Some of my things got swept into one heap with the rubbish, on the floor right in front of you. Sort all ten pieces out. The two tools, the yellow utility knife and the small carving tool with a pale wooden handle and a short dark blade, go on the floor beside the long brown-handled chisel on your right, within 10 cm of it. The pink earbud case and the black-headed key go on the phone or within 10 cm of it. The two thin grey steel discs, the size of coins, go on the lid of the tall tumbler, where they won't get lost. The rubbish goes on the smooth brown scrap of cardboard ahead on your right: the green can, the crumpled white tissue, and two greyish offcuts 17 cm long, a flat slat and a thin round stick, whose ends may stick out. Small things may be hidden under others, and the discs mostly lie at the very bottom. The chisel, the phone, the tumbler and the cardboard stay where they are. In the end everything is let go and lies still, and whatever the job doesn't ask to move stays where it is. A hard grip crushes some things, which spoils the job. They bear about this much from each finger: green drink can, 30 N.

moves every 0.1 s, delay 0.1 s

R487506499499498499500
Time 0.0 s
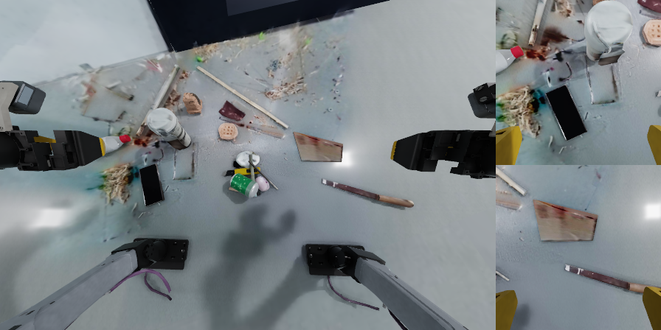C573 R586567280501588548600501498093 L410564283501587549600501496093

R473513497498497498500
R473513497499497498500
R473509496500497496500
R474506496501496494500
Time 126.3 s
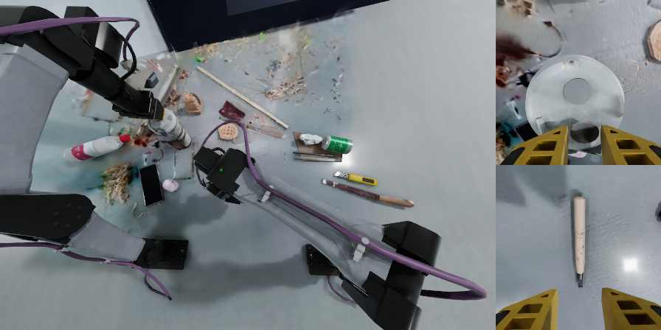C573 R493623265502600498518501598029 L426592319501598518600500492020

R498517501 L500496500
R497516501 L500496500
R497516501 L500496500
R497516500 L500496500
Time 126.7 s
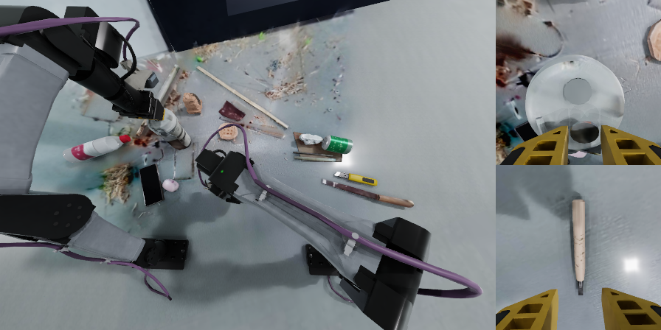C573 R493627265502600499519501598029 L426592319501598518600500492020

R497513500 L500496500
R497510500 L500496500
R498508500 L500496500
R499507500 L500496500
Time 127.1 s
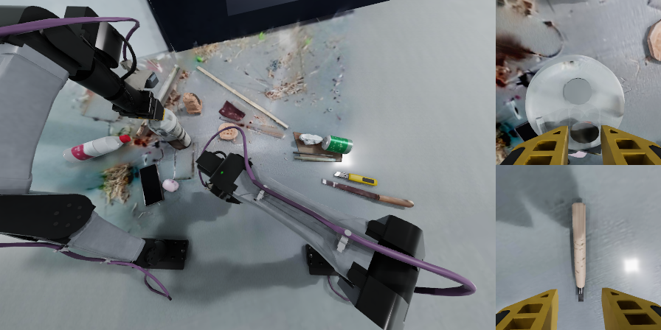C573 R493629265502600499519501598029 L426592319501598518600500492020

R499507500 L500496501
R499507500 L500496500
R500507499 L500496500
R500507499 L500497500
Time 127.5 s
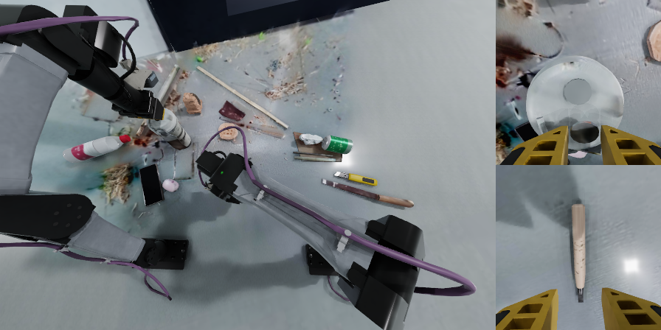C573 R493629265501600499519501598029 L426592319501598519600500492020

R500507500 L500497500
R499507500 L500497500
R499507500
R499507500
R499507500
R499507500
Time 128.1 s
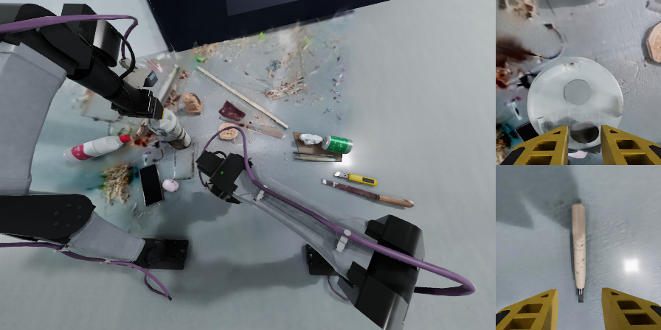C573 R493629265501600499519501598029 L426591319501598519600500492020

R500505500
R500503500
hold
hold
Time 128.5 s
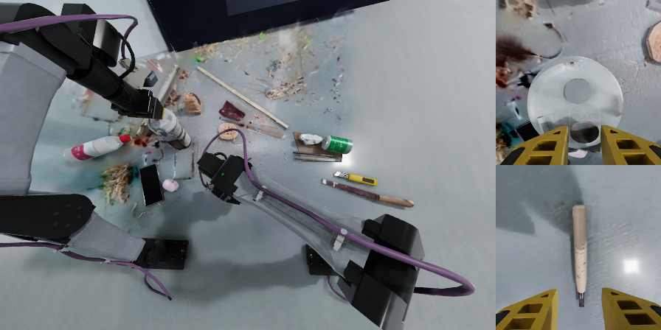C573 R492630265501600499519501598029 L426591319501598519600500492020

hold
hold
hold
hold
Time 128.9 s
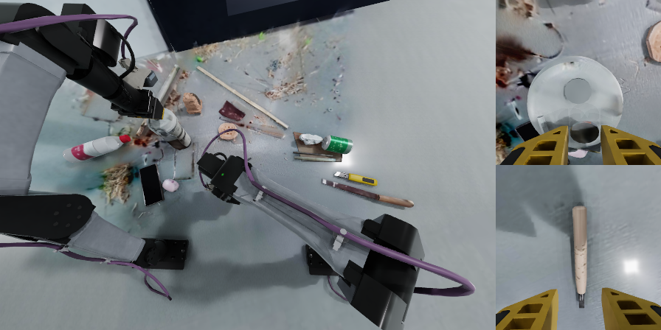C573 R492631265501600499519501598029 L426591319501598519600500492020

hold
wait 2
R500508501 L500501500500500500514
R500515502 L501501501501501500509
R500518502
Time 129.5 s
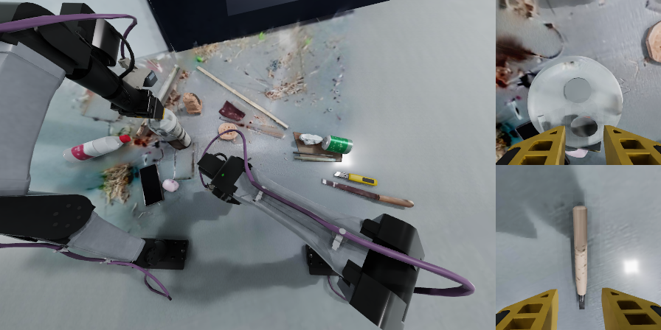C573 R493632265501600499519501598029 L426591319501598519600500492028

R499518503
R498517503 L501504501
R498515503 L501505500
R498513503 L501506500
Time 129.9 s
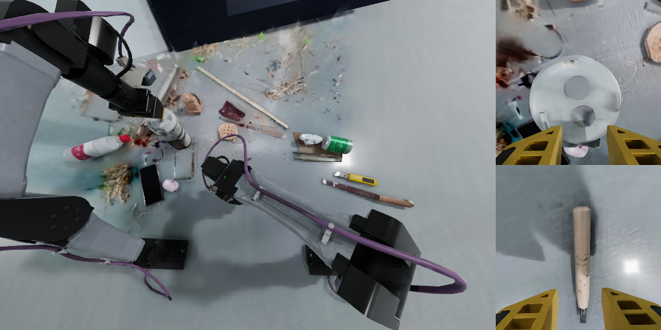C573 R493636265501600499519501598029 L426590319501598520600500492030

R499511503 L501506500
R500512502 L501505500
R500512502 L501505500
R500512502 L501505500
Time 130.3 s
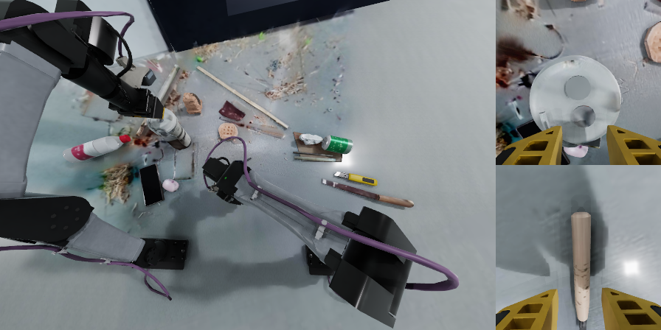C573 R493639265500600500519500598029 L426590319501598520600500492030

R500509502 L501506500
R500506502 L501506500
R500504502 L501505500
R501504501 L501505500
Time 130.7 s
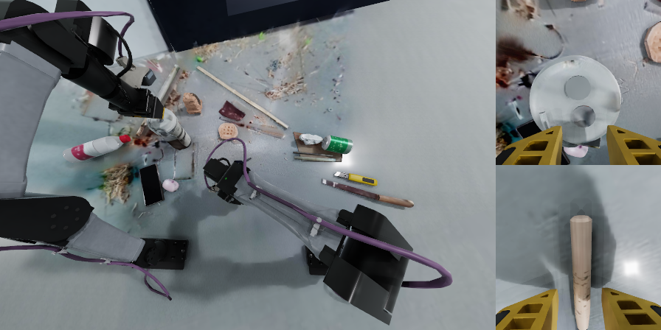C573 R492641265500600500519500598029 L426590319501598520600500492030

R501504501 L501505500
R501504501 L501506500
R501504501 L501505500
R501503501 L501505500
R501503501 L501504501
R501503501 L501504501
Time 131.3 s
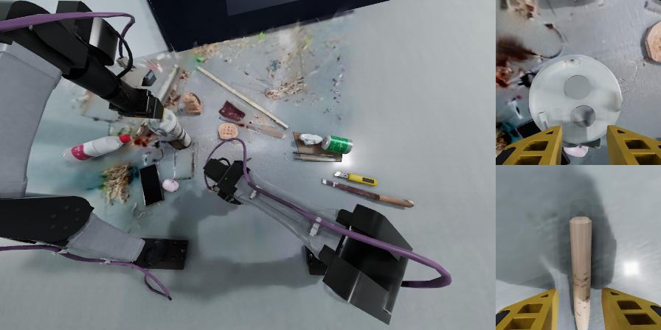C573 R492641265500600500519500598029 L426590318501598520600500492030

R501502501 L501504501
R501502501 L501504501
R501502501 L501504501
R501502501 L501504501
R501502501 L501504501
R501502501 L501503501
L501502502
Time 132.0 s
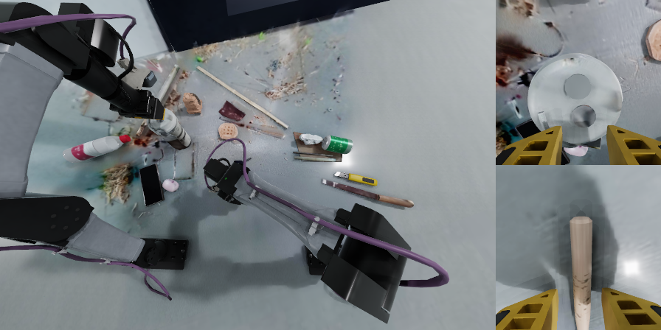C573 R492641265501600499519500598029 L426591318501598519600500492030

L501501502
L501500503
L500501503
L500500502
L501501502
L501500502
L501500503
L501500503
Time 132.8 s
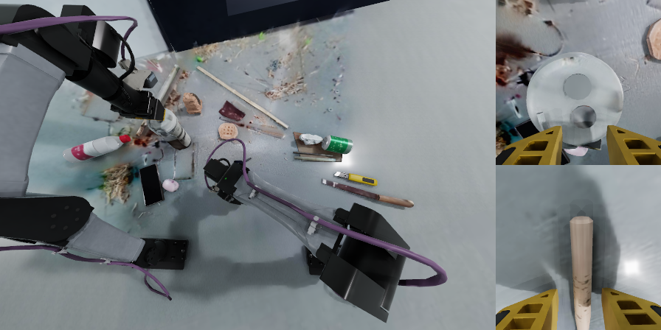C573 R493642265501600499519501598029 L426591318501598519600500492030

L501500503
R500500500499500500495 L500500503
R500500500499500500495 L500499503
R500500500500500500492 L501499503
R499498500500499500492 L501499503
R499498501500499500492 L501500503
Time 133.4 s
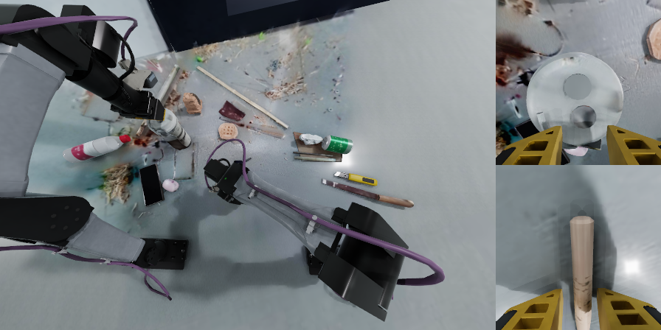C573 R493642265501600499519501598018 L426591318501598519600500492030

R499498501500500500492 L501499503
R499498501500500500493 L501499503
R499497501500500500495 L501500503
R499497501500500500495 L501499503
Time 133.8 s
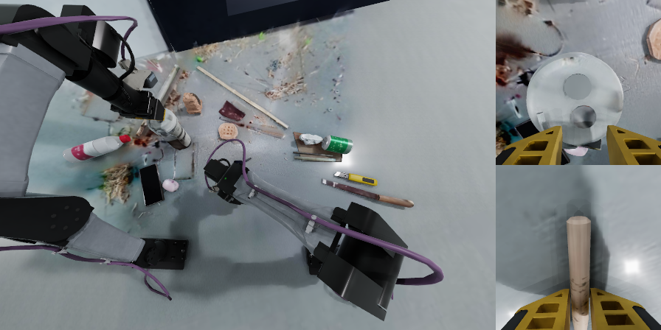C573 R493642265501600499519501598010 L426591318501598519600500492030

R499497501500500500495 L501499503
R499497501500499500495 L501500503
R499497501500499500506 L500500503
R499497501 L500499503
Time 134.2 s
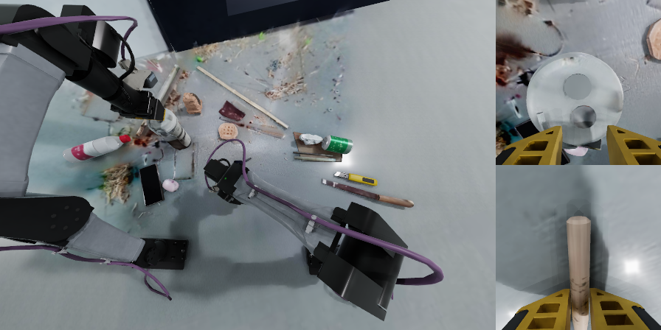C573 R493642265501600499519501598010 L426591318501598519600500492030

R499497500 L501500503
R499497500 L501499503
R499497501 L501500503
R499497501 L501500503
R499497501 L501500503
R499497500 L501499503
R499497501 L501500503
R499498500 L500499502
R499497500 L500500502
R500497500 L500500502
R500498500 L501500502
R500498500
R500498500
R500498500
R500498500
R500498500
R500498500
